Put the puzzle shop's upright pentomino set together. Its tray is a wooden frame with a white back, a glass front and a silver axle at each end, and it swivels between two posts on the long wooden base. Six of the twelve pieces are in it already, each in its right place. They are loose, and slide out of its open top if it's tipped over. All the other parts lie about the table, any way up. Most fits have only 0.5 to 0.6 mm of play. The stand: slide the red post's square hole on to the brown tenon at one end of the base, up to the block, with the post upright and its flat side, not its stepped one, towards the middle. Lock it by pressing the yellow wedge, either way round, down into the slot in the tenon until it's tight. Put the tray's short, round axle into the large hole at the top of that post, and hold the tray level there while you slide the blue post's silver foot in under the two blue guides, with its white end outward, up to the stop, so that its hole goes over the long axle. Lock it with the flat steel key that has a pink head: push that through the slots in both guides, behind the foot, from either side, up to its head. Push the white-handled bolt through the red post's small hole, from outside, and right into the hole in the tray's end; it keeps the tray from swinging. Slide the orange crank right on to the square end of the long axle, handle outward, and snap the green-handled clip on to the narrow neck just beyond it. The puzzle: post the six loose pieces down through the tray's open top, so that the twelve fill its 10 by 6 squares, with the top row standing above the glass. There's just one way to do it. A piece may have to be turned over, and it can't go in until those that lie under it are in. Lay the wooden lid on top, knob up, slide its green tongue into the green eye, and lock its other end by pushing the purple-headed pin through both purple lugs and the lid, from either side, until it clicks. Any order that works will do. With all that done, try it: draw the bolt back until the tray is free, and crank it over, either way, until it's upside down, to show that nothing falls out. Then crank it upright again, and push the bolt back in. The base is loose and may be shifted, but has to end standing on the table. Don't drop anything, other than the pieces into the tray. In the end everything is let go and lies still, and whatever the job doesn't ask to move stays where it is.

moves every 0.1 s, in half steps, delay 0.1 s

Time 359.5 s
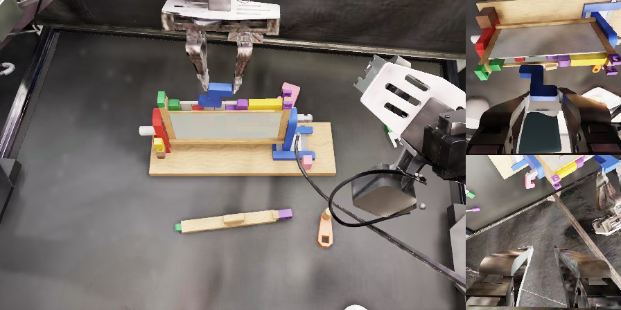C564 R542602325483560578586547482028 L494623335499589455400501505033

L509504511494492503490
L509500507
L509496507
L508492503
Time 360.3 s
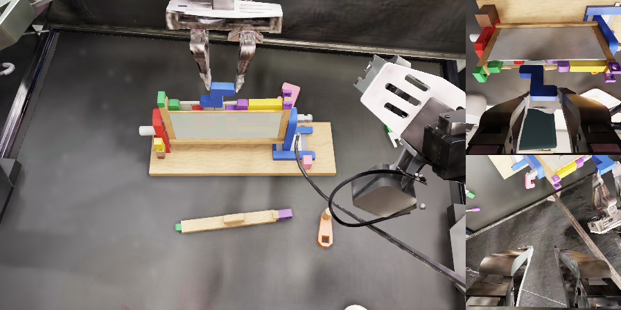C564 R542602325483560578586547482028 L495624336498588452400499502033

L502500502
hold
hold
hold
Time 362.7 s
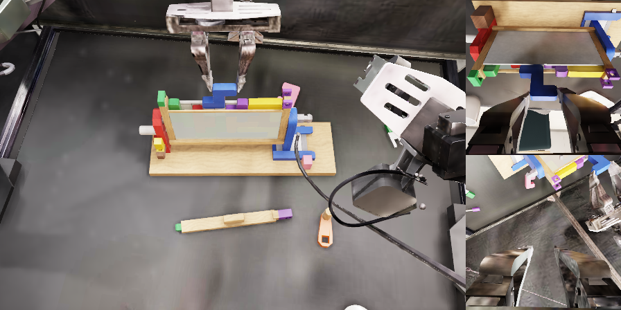C564 R542602325483560578586547482028 L495626337502588452400501498033

L500518498
L500516498
L500516500
L498518500
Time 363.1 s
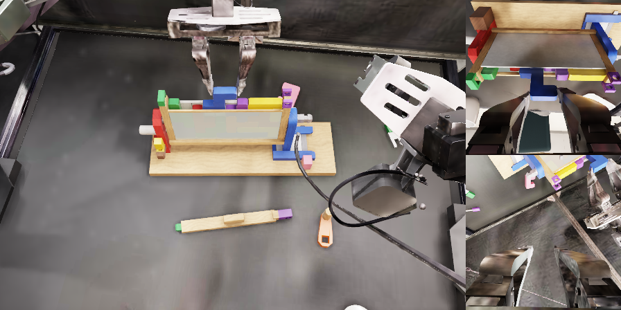C564 R542602325483560578586547482028 L496628336501588452400500498033

L498514502
L500518502
L498520502
L500518502
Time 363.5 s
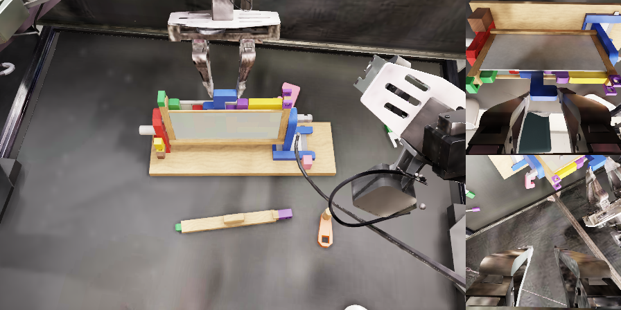C564 R542602325483560578586547482028 L496630336501588452400501498033

L500514500
L500512502
L498512502
L498512502
L500510500
L500510502
L500508502
L498508500
L500508502
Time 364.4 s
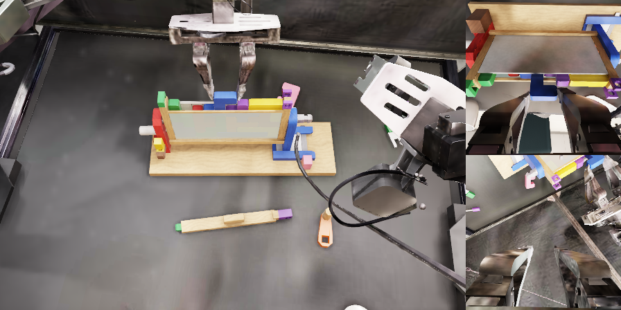C564 R542602325483560578586547482028 L496631336501588453400500498033

L498506500
L498506500
L500504500
L498504502
L500504500
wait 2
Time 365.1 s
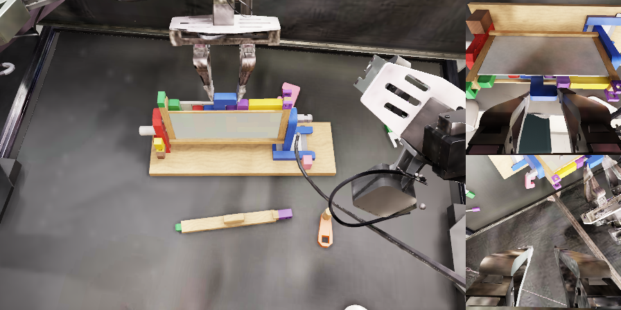C564 R542602325483560578586547482028 L496631336501588453400500498033

hold
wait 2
L500494502500500498514
L502490500500500498514
L500490500500500498512
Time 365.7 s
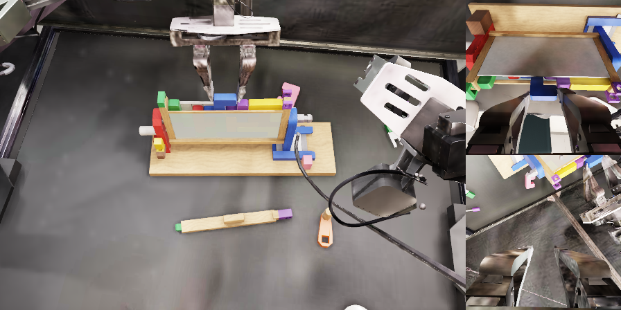C564 R542602325483560578586547482028 L495632336500588453400499498038

L502488498
L504490498
L502490500
L503466510
L502442522
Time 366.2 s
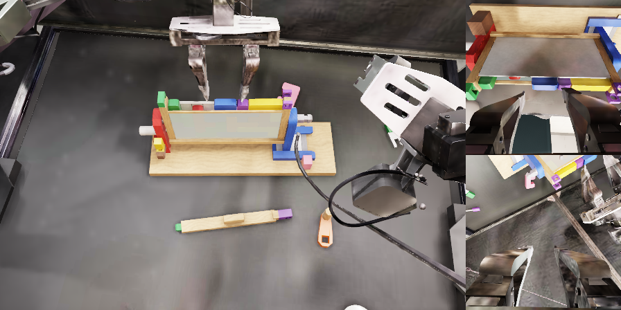C564 R542602325483560578586547482028 L495630337501588453400500499045

L501428530
L498428528
L499452516
L501478506
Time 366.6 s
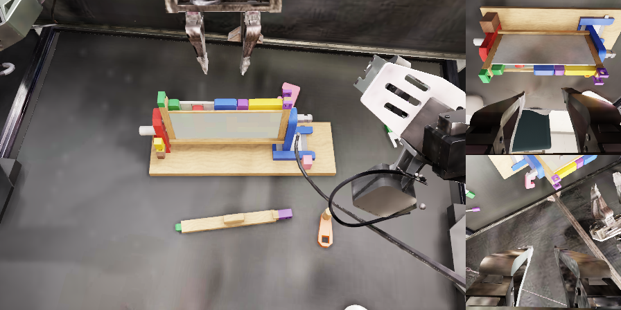C564 R542602325483560578586547482028 L495619342501588453400500498045

L502494500
L502498498
L504498498
L502500498
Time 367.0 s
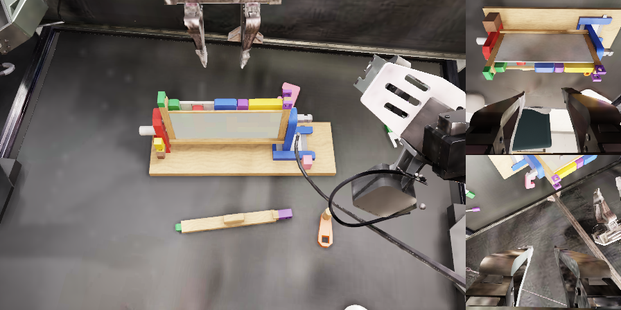C564 R542602325483560578586547482028 L495618342501588453400500498045

hold
hold
hold
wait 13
R500490502495508514540
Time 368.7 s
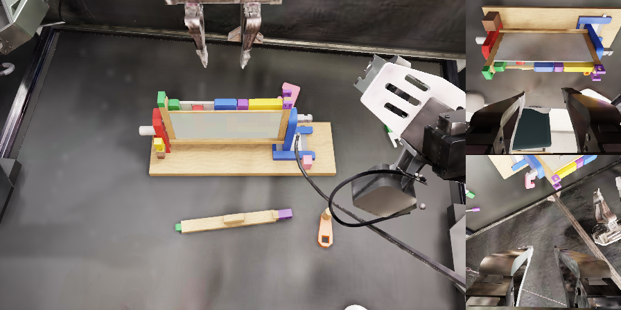C564 R542602325483560578586547482028 L495618342501588453400500498045

R496482504490516527540
R497474508487522535531
R495468508487524539513
R495468506485524539500
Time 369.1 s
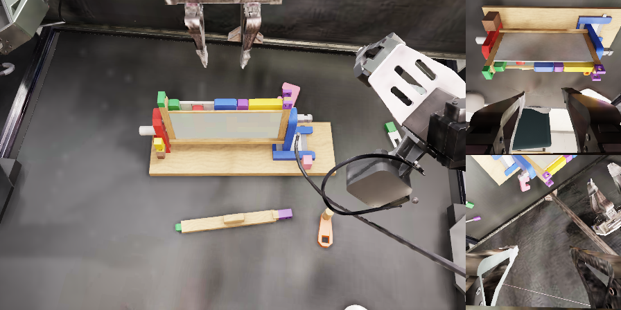C564 R542599326482561577574560470071 L495618342501588453400500498045

R493466507485524539500
R495468508485524539500
R493470509485526539500
R493474509483526538500
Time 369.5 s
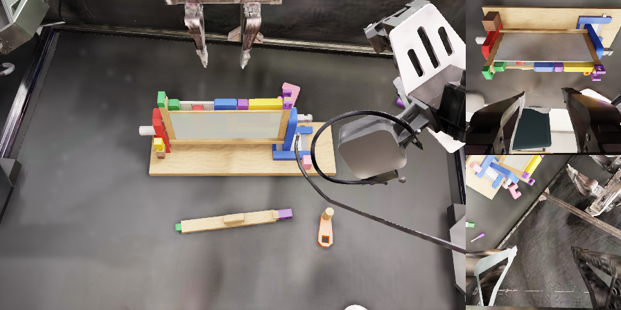C564 R542594328479563575553571454072 L495618342501588453400500498045

R493476511483528538500
R493480513483528538500
R491484511485528535500
R489488511485528535500
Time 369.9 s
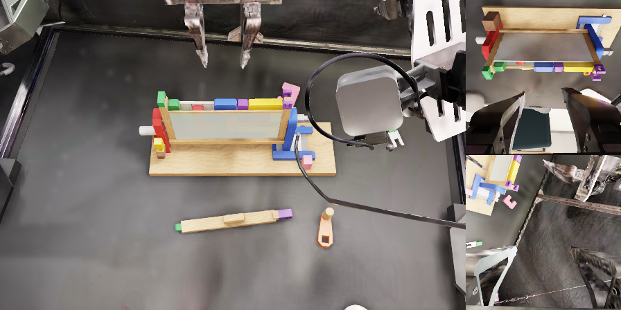C564 R541591330478565573531575442072 L495618342501588453400500498045

R489488511485528533500
R489488513483528534500
R489488513483530536500
R489492513483530534500
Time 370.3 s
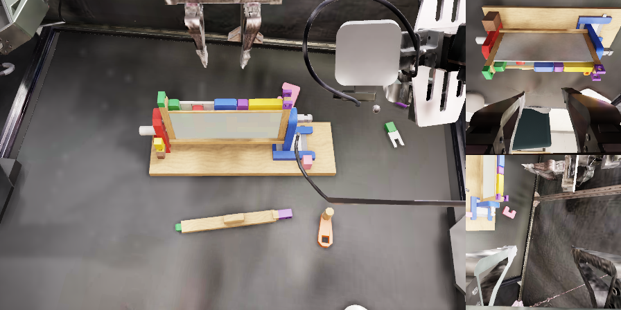C564 R541590332478567571505573432072 L495618342501588453400500498045

R489492511483530534500
R489492513485530533500
R489492513485530533500
R487490513485530533500
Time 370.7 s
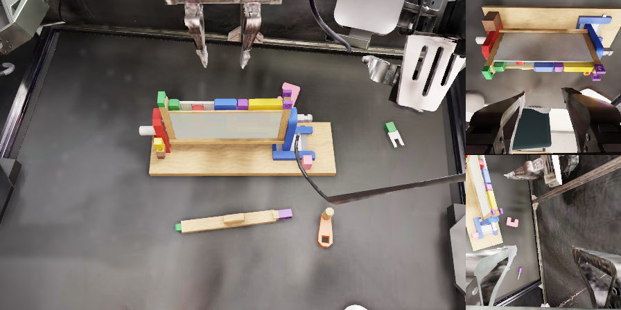C564 R540589334478570568474563427072 L495618342501588453400500498045

R487492513483530534500
R489492513483530534500
R489494515483530534500
R487494513485530531500
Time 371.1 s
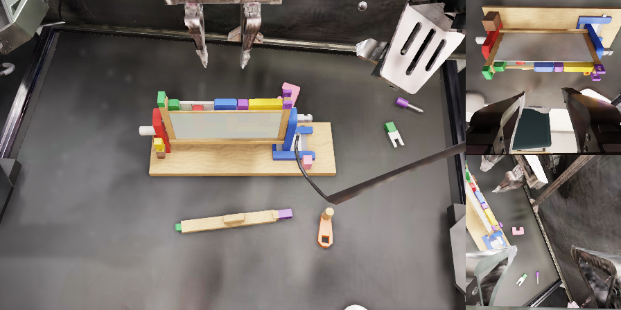C564 R539588337477572565449548429072 L495618342501588453400500498045

R487492513485532531500
R487492515485532531500
R489492515485532533500
R489494517485532533500
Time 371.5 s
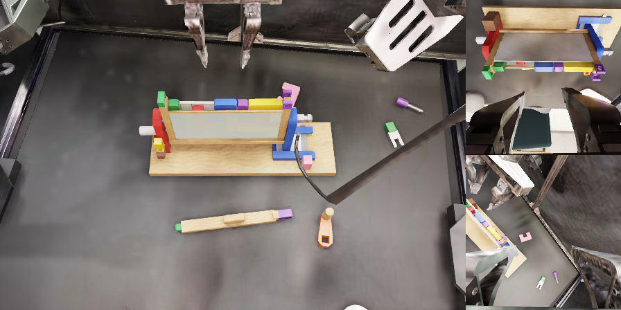C564 R538588339477574564430533436072 L495618342501588453400500498045

R489492515485530531500
R487494513485530531500
R487492515485530531500
R487492515485532531500
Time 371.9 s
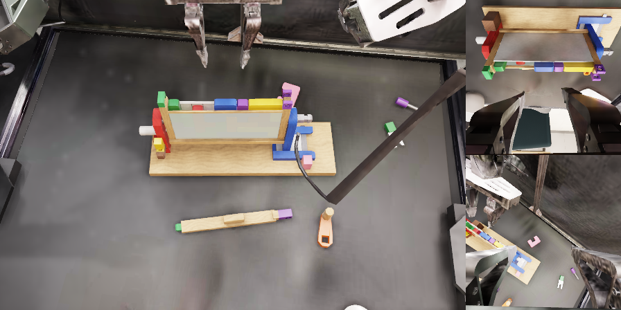C564 R537588341476575561414513450072 L495618342501588453400500498045

R487494515485532531500
R489494515485532529500
R487494515485532531500
R487492515485532531500
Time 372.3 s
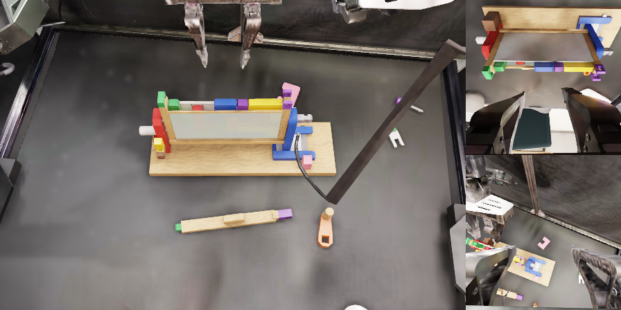C564 R536588344475577559405491472072 L495618342501588453400500498045

R487492515487530531500
R489496515485530529500
R487496517485532529500
R489498517484532527500
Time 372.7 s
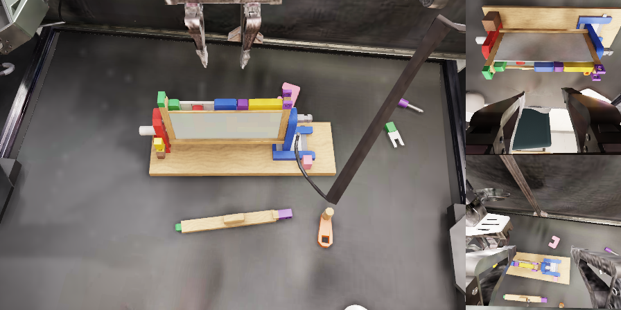C564 R535588347474578556404472494072 L495618342501588453400500498045

R487496517484532527500
R487498517484532527500
R489498517485532529500
R489502515482532528500
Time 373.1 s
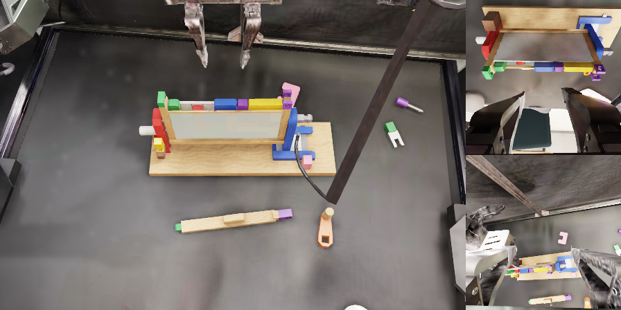C564 R534589349473580554410460514072 L495618342501588453400500498045

R489502517482532528500
R489504517482532526500
R489504515482534526500
R487508515482534526500
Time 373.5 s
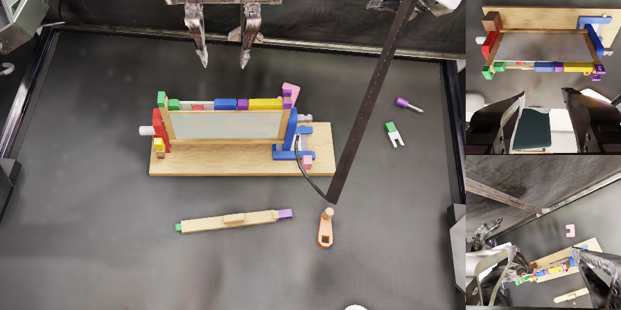C564 R533591352472581551423450538072 L495618342501588453400500498045

R489512517482532524500
R489512517482532524500
R490514519482534522500
R489518517482534522500
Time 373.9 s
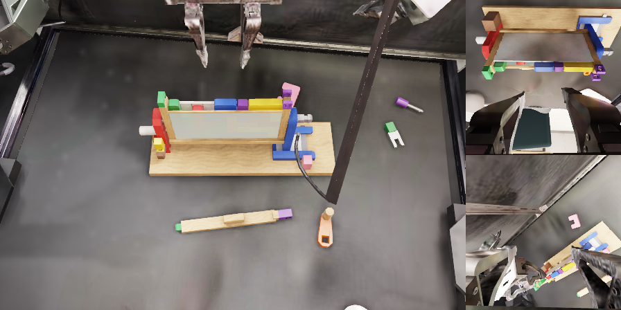C564 R532594354472583547441446560072 L495618342501588453400500498045

R491520517482534520500
R491524517480534520500
R491530517479534518500
R491536515477536516500
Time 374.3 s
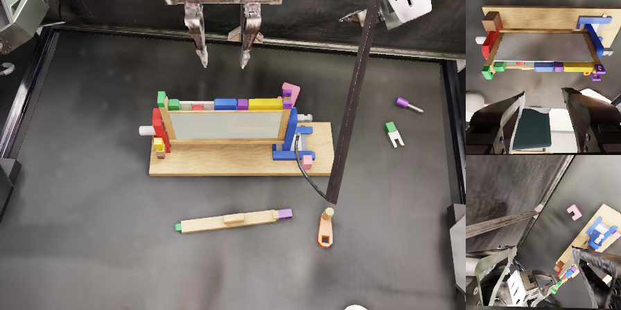C564 R531599357472586543463449578072 L495618342501588453400500498045

R489540513477534516500
R493550513477534512500
R495560512475536510500
R497574510474534504500
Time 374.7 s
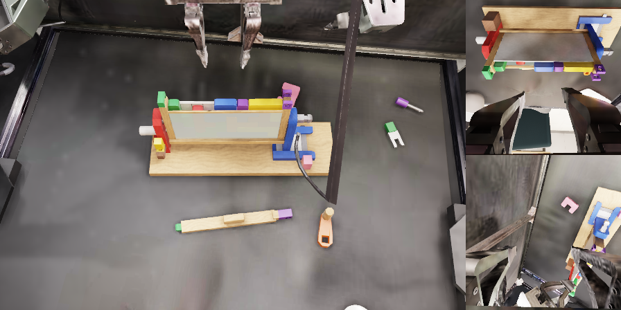C564 R530608360474590536490460591072 L495618342501588453400500498045

R495584508474532500500
R498564504480522500500
R498564500482518498500
R500572502482518496500
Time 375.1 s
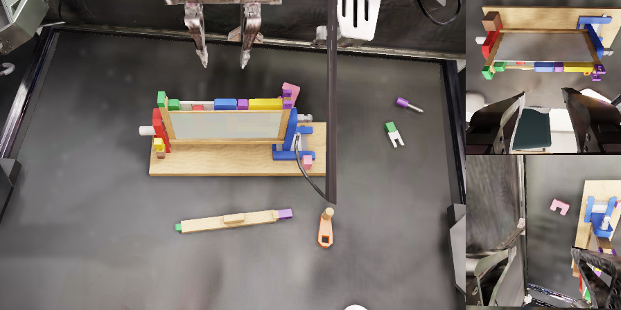C564 R529619361479593529504471596072 L495618342501588453400500498045

R500584500479520494500
R500556500486514495500
R500558498486514495500
R500568500484516495500
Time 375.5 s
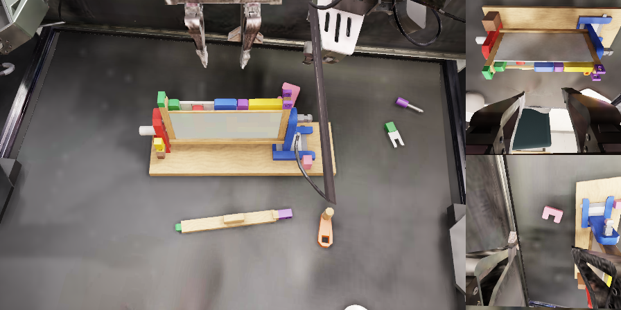C564 R529632362485597521514481597072 L495618342501588453400500498045

R500580502481520494500
R500556500486514495500
R500556500488514495500
R498562502486518495500
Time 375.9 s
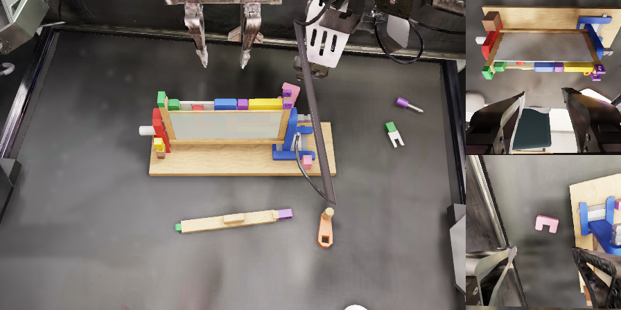C564 R529644363491599513524490597072 L495618342501588453400500498045

R496570504486520495500
R494550505490516497500
R494540505492510499500
R494534503494508499500
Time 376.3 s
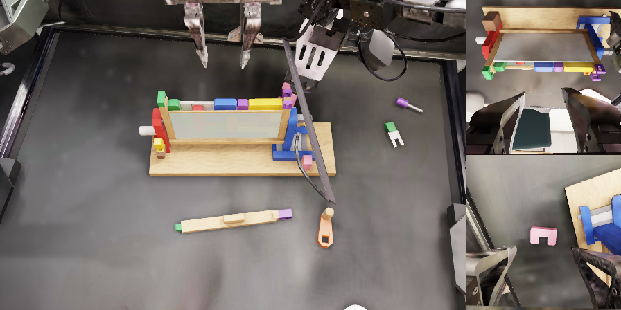C564 R530656363497600506532496595072 L495618342501588453400500498045

R494530503494506499500
R494524503494504499500
R494518503496504498500
R496514500
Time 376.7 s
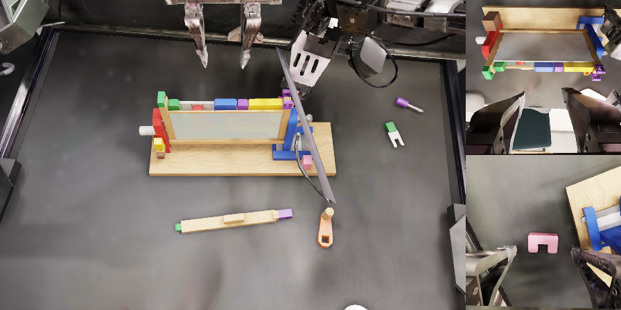C564 R529662363499600502535498594072 L495618342501588453400500498045

R496510502498504500500
R494508501
R494506503498504500500
R496508502
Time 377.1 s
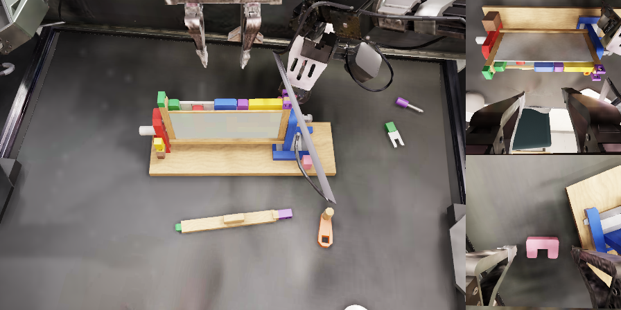C564 R529666363501600501536499593072 L495618342501588453400500498045

R496502500
R494494501
R494492501
R494492501
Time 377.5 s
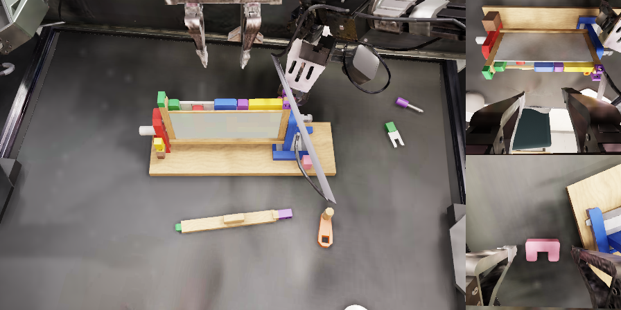C564 R529667363501600500537500593072 L495618342501588453400500498045

R496492500
R496490502
R496490502
R498492500
R498494500
R498494500
R498494500
R500494502
R498494502
R500496500
R498496500
